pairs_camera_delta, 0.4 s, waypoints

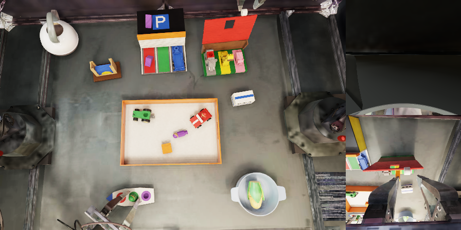R 202 -296 594, 1 21 98, 99 -11 1, 35. L -122 247 656, 59 -68 42, -79 -60 15, 31. Camera 725, -2 -22 -98

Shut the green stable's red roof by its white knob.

R: position x=+0 y=+6 z=+28 rotation rx=-0.5 ry=+0.4 rz=+0.0 grip=+1 | L: rotation rx=-0.1 ry=+0.1 rz=+0.0 grip=+1
